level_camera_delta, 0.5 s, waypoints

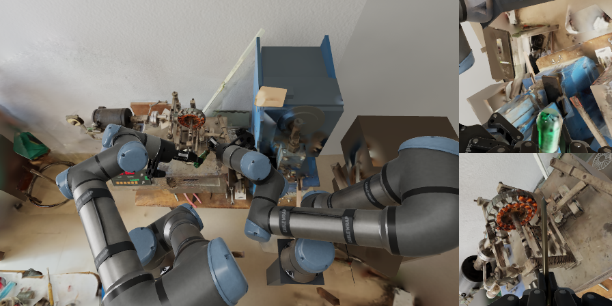R -82 794 511, -49 63 61, 54 76 -35, 6. L -129 792 452, 74 66 11, -64 64 43, 23. Camera 1244, -1 85 52, 100 2 0

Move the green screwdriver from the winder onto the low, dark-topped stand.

R526474474500500500494 L466464502498493501522
